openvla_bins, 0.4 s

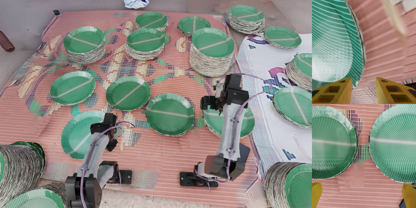R 287 9 824, 0 13 99, 100 6 -1, 94. L -265 222 917, -24 45 86, 80 60 -9, 27. Camera 982, 0 -57 -82

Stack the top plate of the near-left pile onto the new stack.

128 128 128 128 128 128 255 124 133 133 129 128 129 77
